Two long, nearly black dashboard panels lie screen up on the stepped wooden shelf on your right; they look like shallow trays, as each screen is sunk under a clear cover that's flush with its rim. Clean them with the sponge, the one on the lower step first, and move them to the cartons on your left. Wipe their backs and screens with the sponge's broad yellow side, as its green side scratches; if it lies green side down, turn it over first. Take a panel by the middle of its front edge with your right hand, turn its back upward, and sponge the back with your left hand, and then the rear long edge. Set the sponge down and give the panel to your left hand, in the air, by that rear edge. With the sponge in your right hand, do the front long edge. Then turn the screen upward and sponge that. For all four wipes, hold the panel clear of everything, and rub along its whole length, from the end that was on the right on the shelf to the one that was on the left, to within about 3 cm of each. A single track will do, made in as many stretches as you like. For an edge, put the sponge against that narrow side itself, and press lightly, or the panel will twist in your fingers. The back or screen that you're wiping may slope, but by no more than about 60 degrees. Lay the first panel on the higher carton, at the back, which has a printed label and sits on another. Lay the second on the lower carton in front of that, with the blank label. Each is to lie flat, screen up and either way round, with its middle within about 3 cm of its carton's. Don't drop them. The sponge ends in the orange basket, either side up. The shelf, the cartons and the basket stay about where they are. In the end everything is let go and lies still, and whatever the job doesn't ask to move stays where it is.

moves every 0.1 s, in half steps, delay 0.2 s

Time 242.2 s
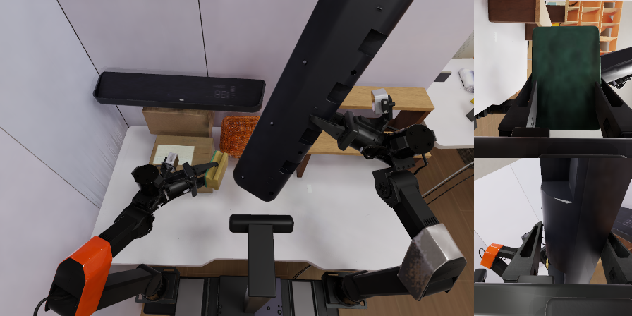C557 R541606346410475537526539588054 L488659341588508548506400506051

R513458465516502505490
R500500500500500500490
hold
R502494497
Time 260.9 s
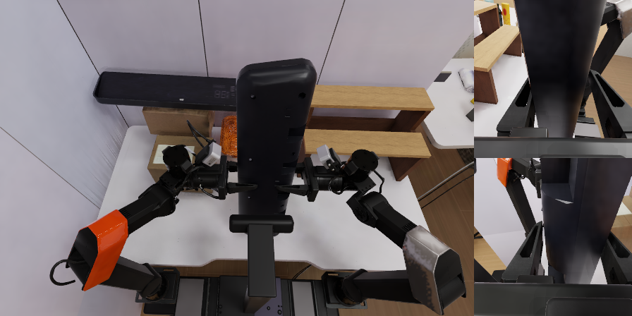C557 R525643325400498501501517598054 L514642325600499497497482402053

R497512500 L498490499
R497512500 L497490498
R499512502 L497490498
R497512500 L497490498
R497512500 L498490499
R497512500 L497490498
R497512500 L497490498
R499512502 L498490499
R499512502 L498490499
R499510502 L497490498
R497510500 L497490498
R497510500 L498490499
R499510502 L498490499
R499510502 L500492497
R499510502 L498492499
R499510502 L498492499
R499510502 L498492499
R499510502 L500490497
R499510502 L500490497
R499510502 L498490499
R499510502 L500490497
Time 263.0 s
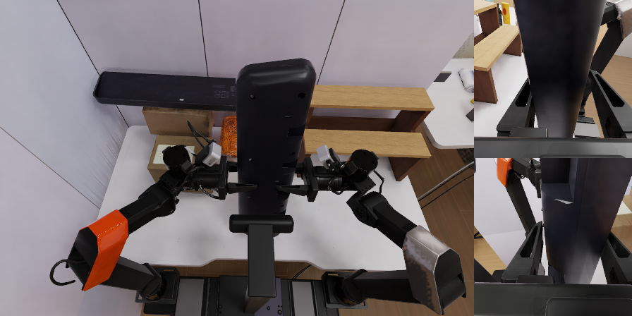C557 R525644325400498501501518598054 L514643325600499497497481402053

R499510502 L500490497
R497510500 L498490499
R497508500 L498490499
R499508502 L498490499
R499508502 L500490497
R499508502 L500490497
R499508502 L500490497
R499508502 L498488499
R499508502 L498488499
R499508502 L500490497
R498506499 L498490499
R498504499 L500488497
R500504500 L500488497
R500504500 L498488499
R500504500 L500488497
R498504499 L498488499
R497504500 L498488499
R499506502 L498488499
R500504500 L500488497
R498504499 L498488499
R499504502497500500540 L500496500501500498490
R498504506497500500540 L502502501
R499506504498500499534
R500508503497500498514 L497482498505500496490
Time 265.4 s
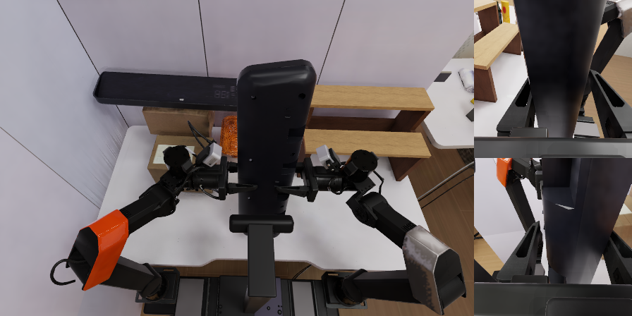C557 R525643325400497501501517599079 L515646325600501497498479402053

R510508503 L494468495508500493490
R519508504 L494464495509500491490
R542510504 L494462495511500491490
R559510501 L492462494511500491490
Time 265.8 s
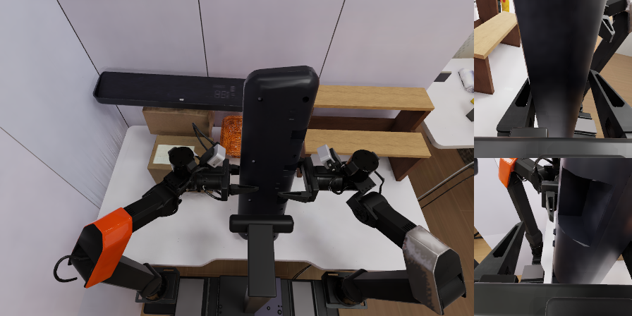C557 R526643325400497501501517599093 L515648326600503498499476403053

R570506499 L492464494510500490490
R575500496 L492464494510500490490
R561502498 L489466495511500491490
R547508500500506500500 L486468495510500493490
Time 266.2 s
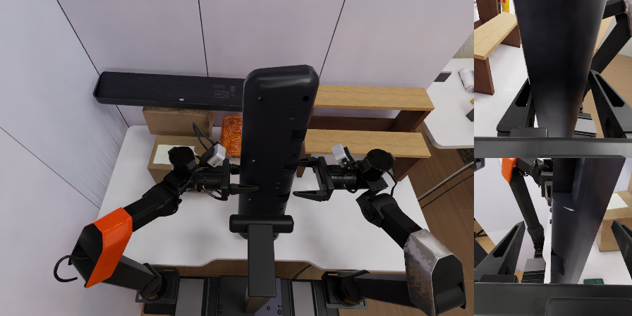C557 R538644326400498500500519598093 L515648326600503498499476403053

R512524507498512499500 L472468494506498492490
R485538511500516497500 L458468496503496492490
R466564512497516488500 L439462495503494492490
R461584519499518482500 L428460490503494492490
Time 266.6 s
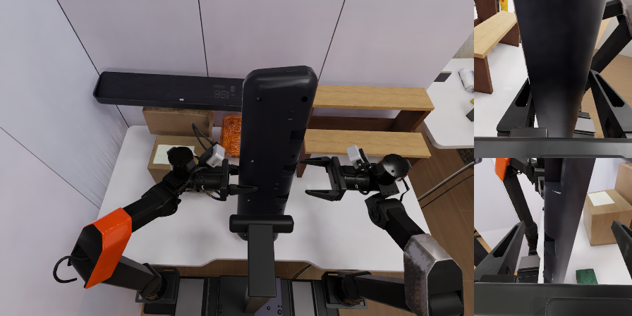C557 R541647328400498509508517598093 L513649326600503498499473404053

R463608523495512469500 L430456481501492491490
R466626527497506460500 L436454476500490490490
R465642531490498453500 L453452473503490490490
R463648530489490450500 L467452474503490490490
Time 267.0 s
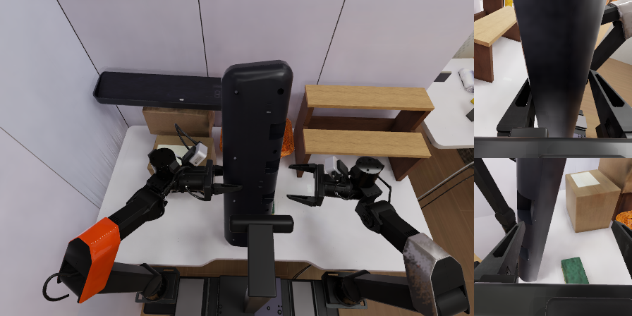C557 R534665333403516521522507597093 L502647326600503502503465406053

R459644525488486452500 L487450481504490488490
R460640518488484452500 L499452487507490488490
R464624508487484456500 L508454489509494487490
R469608505488484462500 L510454490509496487490
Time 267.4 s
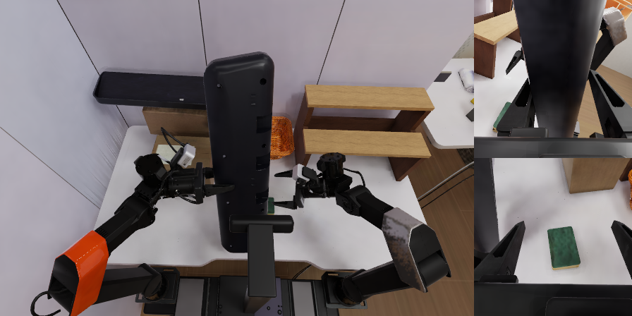C557 R526693338415550513515500599093 L500643325599500511510460409053

R476586502491486469500 L509456491509496487490
R482574501492488474500 L508458493509496487490
R488554499493492482500 L505460494511498488490
R494540498492494487500 L500462493511500488490
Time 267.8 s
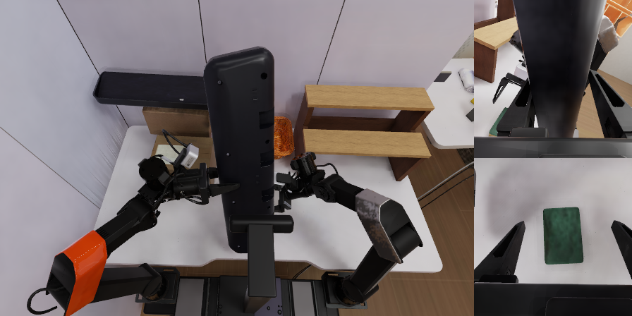C557 R522705339424565506506499600093 L503642325599497514512459409053

R500526497493498492500 L496464495510500490490
R502516497495500496500 L494466495511498491490
R504514495 L492466494510498493490
R502512497 L493466492510500493490
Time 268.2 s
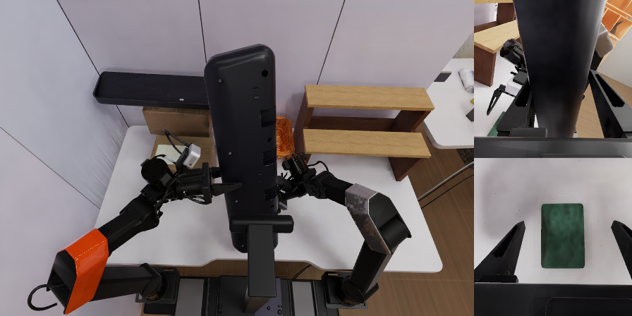C557 R520708339427568503504500600093 L504641325599496514511459409053

R504512495494500498500 L491466491511500491490
R504512495494500498500 L490462493511500491490
R504512495494500498500 L490462493511500491490
R504512495494500498500 L492464494511498491490
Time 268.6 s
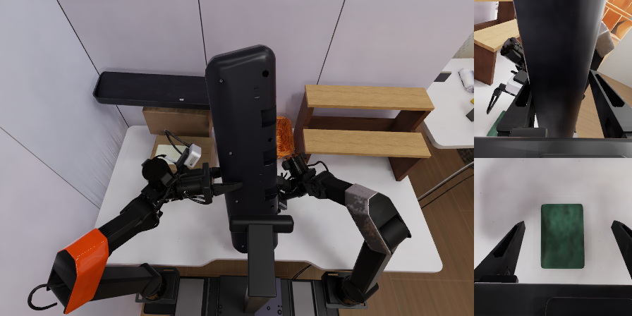C557 R520708339427568503504499600093 L504641325599496514511459410053

R505512496 L492464494511498491490
R504510498 L491464491511500491490
R502508497 L490464493511500491490
R502508497 L490464493511500491490
R504508498 L490464493511498491490
R504510498 L492464494511498491490
R502510497 L490464493511500491490
R502508497 L490464493511500491490
R502508497 L490464493511500491490
R504508498 L492464494511498491490
R504508498 L492464494511498491490
R502518497 L490464493511500491490
R504528495 L490464493511500491490
R505550494496500495500 L490464493511500491490
R506566492495500494500 L492464494511498491490
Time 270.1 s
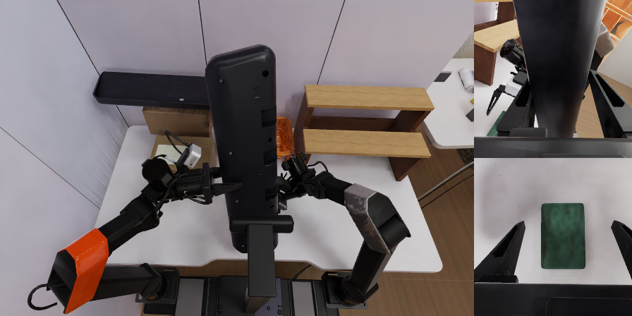C557 R520710339427568503504500600093 L504641325599497514511459410053

R505568489495500494500 L492464494511498491490
R505564489495500494500 L490464493511500491490
R504548491496498495500 L490464493511500491490
R506538492 L490464493511500491490
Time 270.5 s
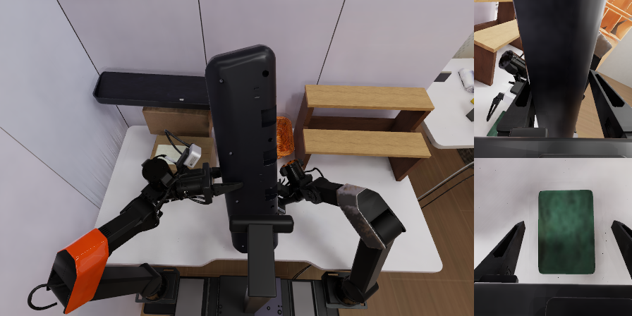C557 R521720339428570503504500600093 L504641325599496514511459410053

R505524494 L492464494511498491490
R504514495 L492464494511498491490
R502508497 L490464493511500491490
R502508497 L490464493511500491490
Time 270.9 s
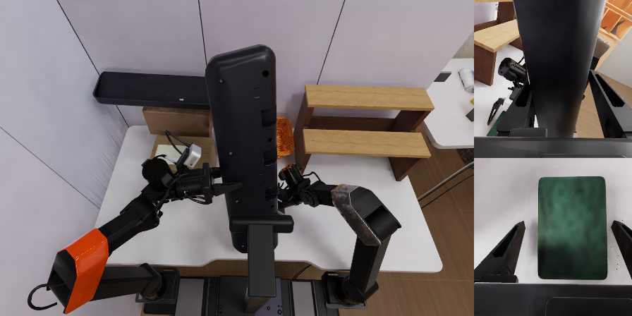C557 R521724338429571502503501600093 L504641325599496514511459410053

R502508497 L490464493511500491490
R502508497 L490464493511498491490
R502508497 L492464494511498491490
R502508497 L490464493511500491490
R501506498 L490464493511500491490
L489464495511498491490
L492464494511498491490
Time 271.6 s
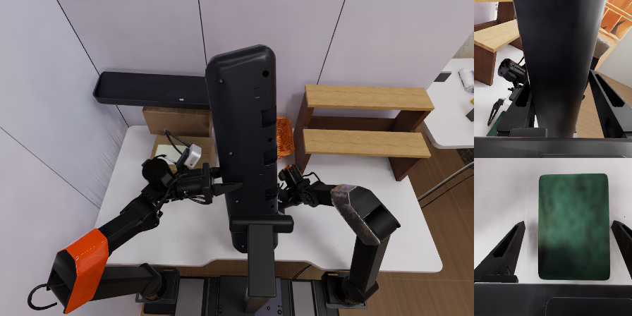C557 R521725338430571501503501600093 L504641325599496514511459410053

L490464493511500491490
L490464493511500491490
R500500500500500500460 L490464493511498491490
R501500498500500500460 L490464493511498491490
R501500498500500500460 L490464493511500491490
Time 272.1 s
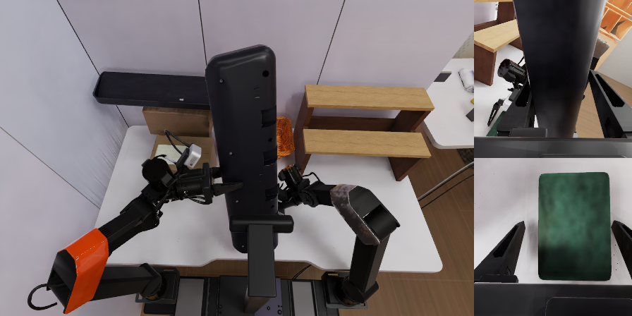C557 R521725338430571501503502600079 L504641325599496514511459410053

R500500500500500500460 L490464493511500491490
R500498500500500500460 L490464493511500491490
R500498500500500500460 L490464493511498491490
R500500500500500500460 L492464494511498491490
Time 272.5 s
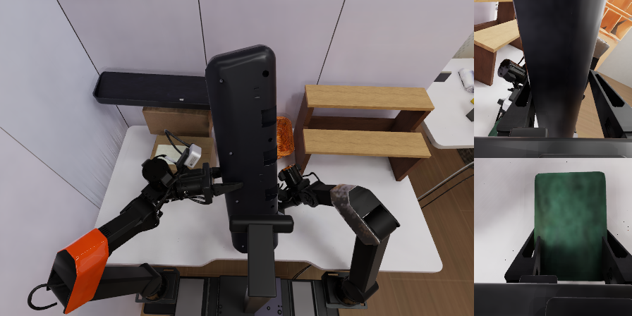C557 R521725338430571501503502600051 L504641325599496514511459410053

L490464493511500491490
R500490500 L490464493511500491490
R500482500 L489464495511498491490
R499458502 L491464496511498491490
R496436505503500502490 L490464493511500491490
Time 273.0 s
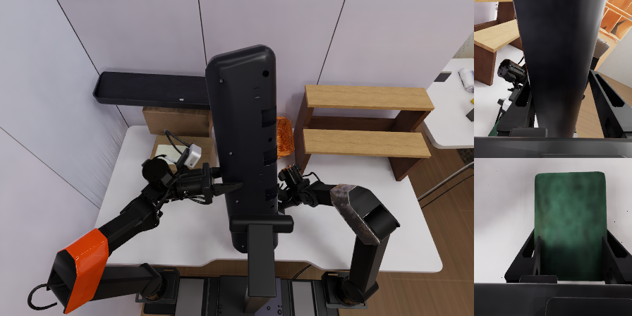C557 R521725337430572500503503600051 L504641325599496514511459410053

R497422508506502505490 L490464493511500491490
R497414508507502508490 L490462493513498489490
R507426510499510512490 L486458492515496489490
R517438515493516517490 L481456489517494487490
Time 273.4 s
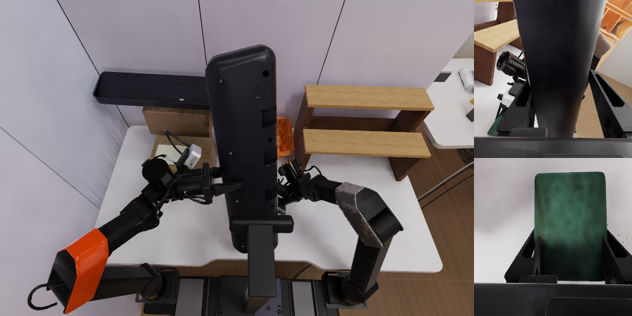C557 R521716338431572500503503600051 L504641325599496514511459410053

R530442520486524522490 L475450489518492486490
R538440523481528526490 L472444487522490484490
R544432525479532529490 L471438489526488482490
R546426526475534531490 L470436490527486480490
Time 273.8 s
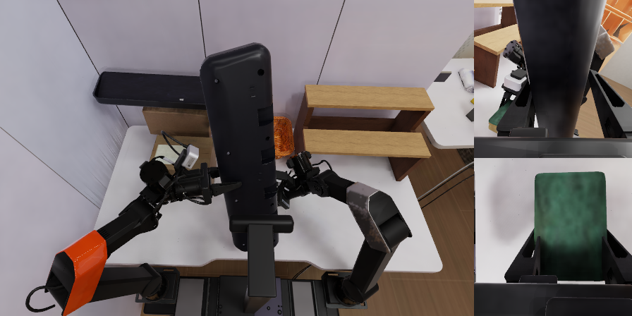C557 R525706341422562502516518597051 L503640325598493518514461409053

R548422523475534531490 L470436490527484480490
R551420522475534531490 L470436493530484480490
R552420521475532531490 L472434494530484480490
R552420521475532531490 L474434496530484480490
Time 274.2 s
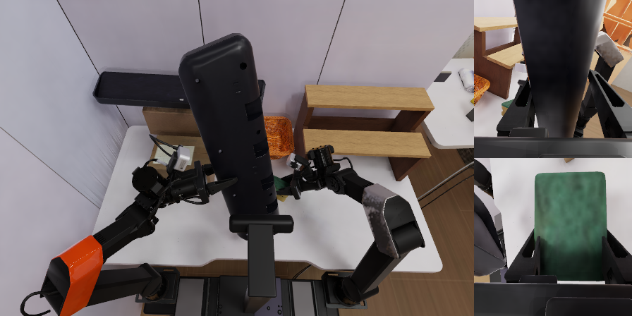C557 R533695347412547509533545583051 L500635326595485527521470407053

R552422521475530531490 L474434498529482477490
R552422521475528531490 L475432497529484477490
R549430521476526527490 L478430499529484477490
R546436519478524523490 L483432503528484478490
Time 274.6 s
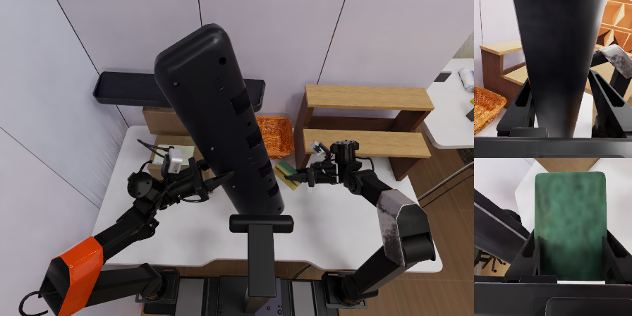C557 R543682352407530520536571560051 L497629329590473535530480407053

R538444516483518520490 L486440505525486479490
R532450514487514518490 L488444503521490481490
R525460511488510513490 L490448500519490481490
R520466507493508510490 L490450500517492483490
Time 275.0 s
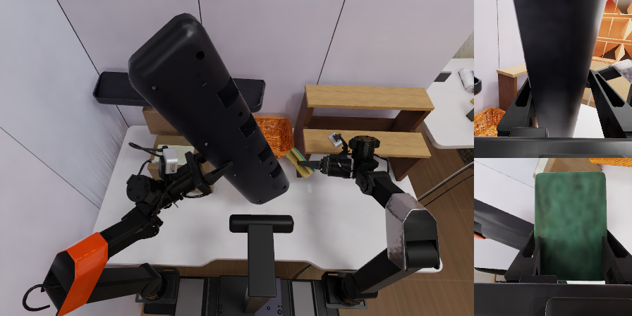C557 R550674357406521528531586540051 L497623331584462538537488408053

R513474502497506508490 L488452493516496485490
R510478500499504504490 L486454492515496486490
R506482495 L484456488514496488490
R503486492 L483456485513498489490
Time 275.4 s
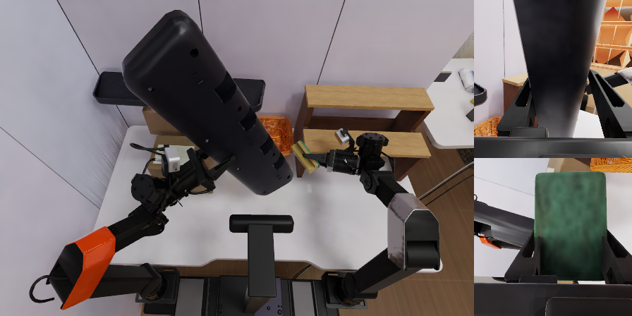C557 R552671359407518531529590534051 L498622333581458540539489409053

R502486494 L482456484513498489490
R503486492 L479456485511498488490
R501486491 L481460486511498488490
R500486493 L481460486511498488490
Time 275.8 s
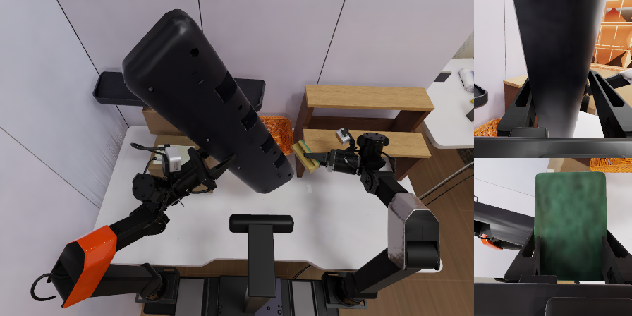C557 R553671359407518531529590533051 L498621333581457540540490409053

R502486494 L481460486513498489490
R503486492 L479460485513498489490
R501486491 L479460485511498488490
R502486494 L480460483511498488490
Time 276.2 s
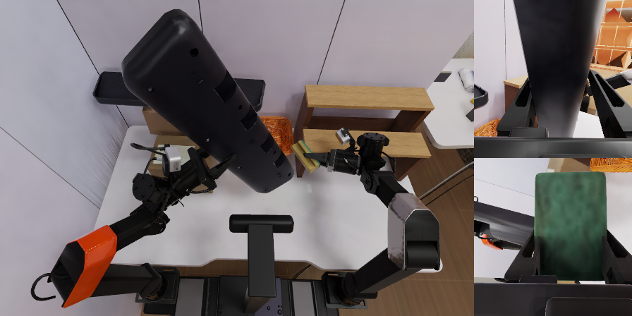C557 R553671359407518531529590533051 L498621334581457540540490409053

R502486494 L481460486510498490490
R501486491 L482462484511498491490
R501486491 L481462486511498491490
R503486492 L479460485511498488490
R500500500500500500490 L500500500500500500490
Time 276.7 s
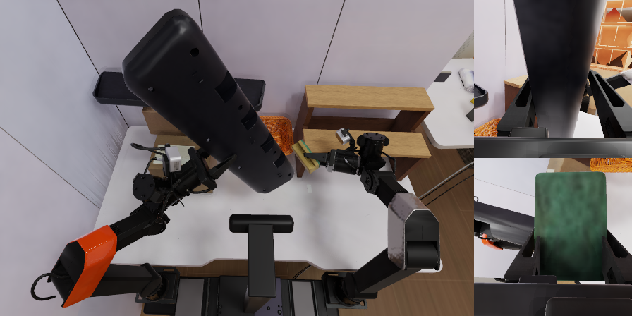C557 R553671359407518531529590533051 L498621334581457540540490409053

hold
L497494498
R502494497 L489474492508500493490
R501494498 L483458485511500488490
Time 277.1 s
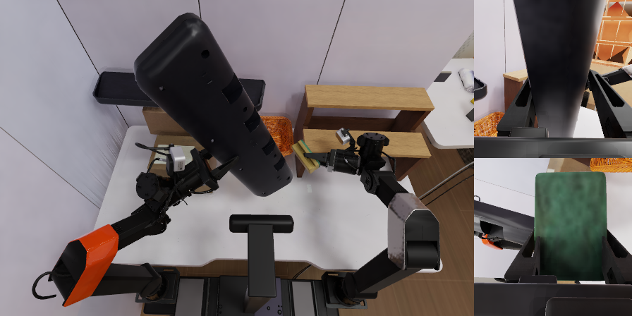C557 R553671359407518531529590533051 L500627335583463542540487409053

R501496498 L480456483511498488490
R500494497 L479456485513498489490
R501494498 L479456485513498489490
R501494498 L479456485511498488490
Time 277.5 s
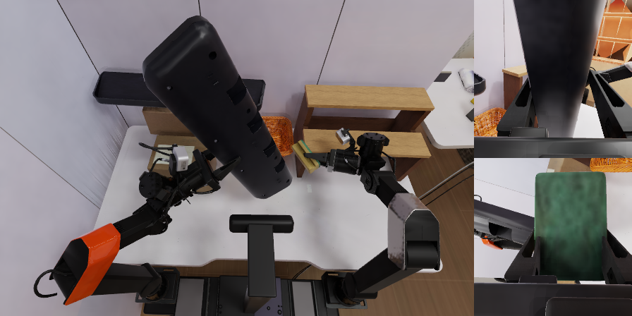C557 R553671359407518531529590532051 L501627335583464542540487409053

R501496498 L481456486511498488490
R500496497 L481456486513498489490
R500496497 L479456485513498489490
R500496497 L479456485511500488490
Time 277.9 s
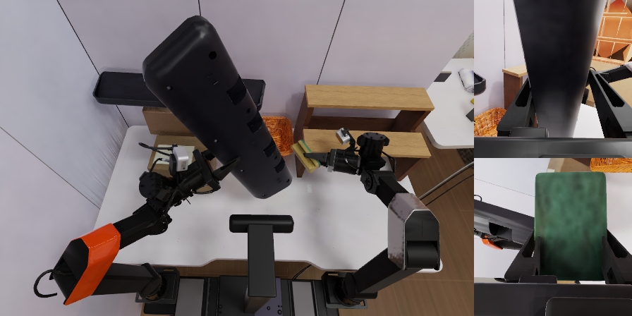C557 R553670359407518531529590533051 L501627335583464542540487409053

R500500497 L481454486511498488490
R498502496 L481452486514498488490
R492510494498500503490 L479448487514496488490
R489516492 L479446487515496486490
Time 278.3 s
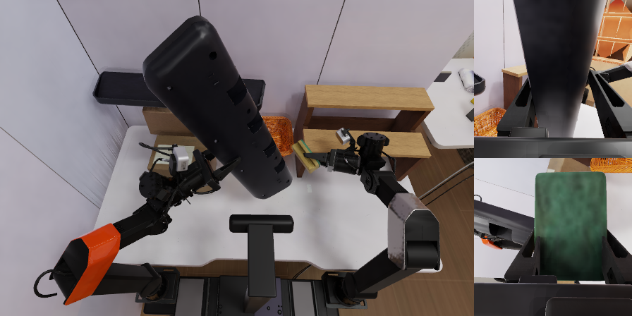C557 R553671359407518531528590533051 L501627335583464542540487409053

R487520491499498504490 L481444489515496486490
R487518491496498505490 L481444489515498486490
R481514491 L481444489516496485490
R476512492 L481442489516496485490
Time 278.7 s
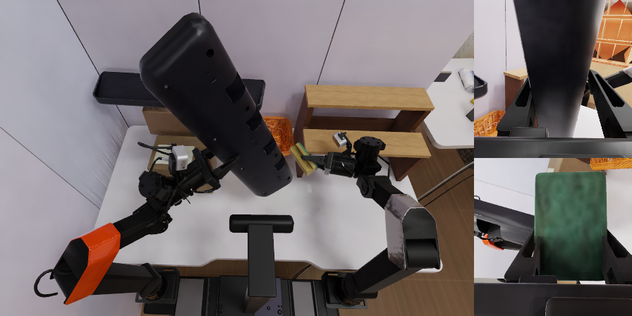C557 R551674358406516530526592531051 L501625336582462542541488410053

R470498493503498502490 L483446490515496486490
R469484495505496504490 L484452488515496489490
R466456500510496507490 L485458489517496490490
R465434504513494509490 L488460489519496491490
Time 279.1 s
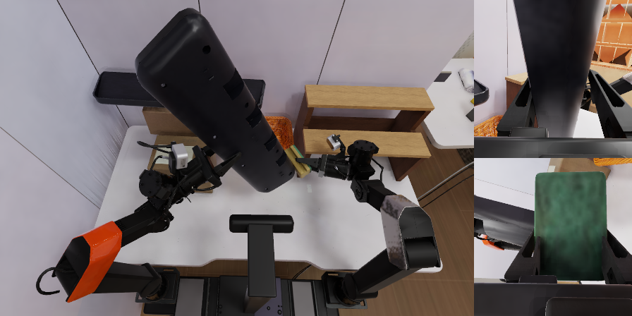C557 R545674357406515530524592531051 L501623336581460542542489410053

R463420503519492509490 L490462490519496494490
R463420503519494509490 L491466489519496494490
R464422501517494510490 L491466489519496494490
R465424497517494510490 L491466489519498494490
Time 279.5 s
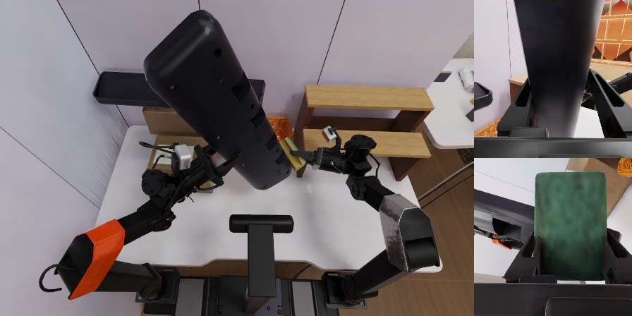C557 R539661358404507527517590540051 L502624337581460542544495410053

R468426496517494510490 L491468489518498496490
R469426492517494510490 L491470491518496496490
R471426489517494510490 L491470491518496496490
R472426484517494510490 L493472490518496496490
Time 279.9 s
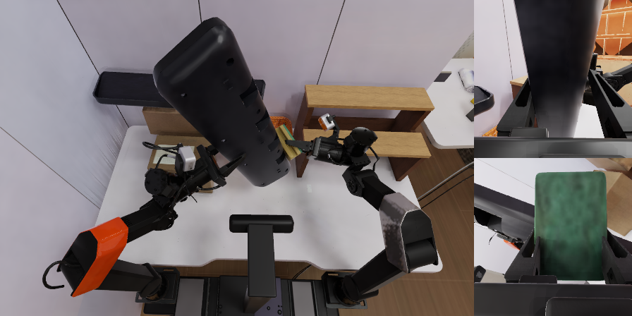C557 R533647357403497524510586550051 L504625337583461540545502411053

R476426482516494512490 L494472488520498497490
R477426478516494512490 L493472485520498497490
R479426475518496513490 L495474486517498497490
R481426469518494513490 L495476486516498499490
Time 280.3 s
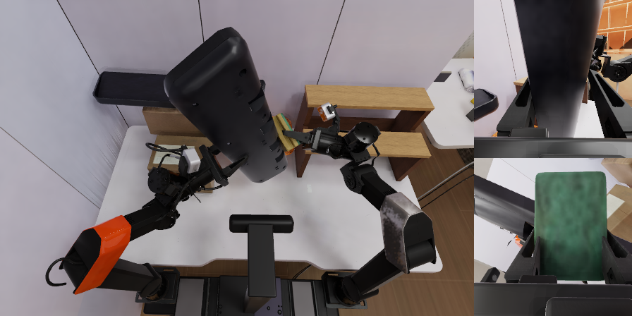C557 R528632354403487521502581559051 L506627338584462539546510412053

R484426464519494511490 L497478488516500499490
R485424459519494511490 L498482489514500501490
R489424455518494513490 L498482489514500501490
R492422450518494513490 L501484488514500501490
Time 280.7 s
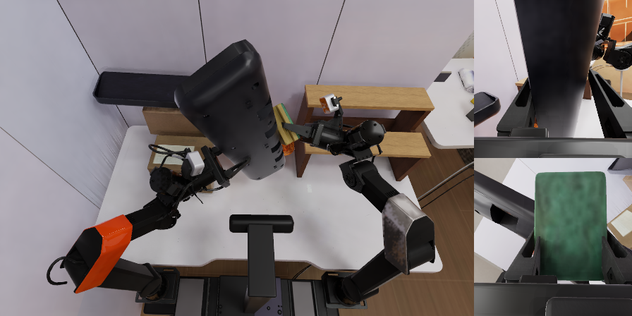C557 R526619350404478518495574568051 L507628337585464537545517413053

R495422446519496514490 L503488490512502501490
R497422443518494516490 L504492491510502503490
R500420436519494514490 L506494492509502504490
R505416429521494515490 L508498496508502506490
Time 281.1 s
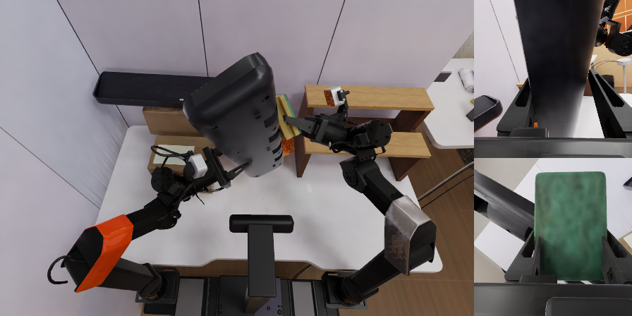C557 R524608345406468515489567573051 L508629336587465535544524414053

R507416426521494515490 L508500496506502505490
R510418425520494517490 L506502499506500505490
R514420426520496517490 L506504502505500506490
R518420429520496517490 L506506502504500508490
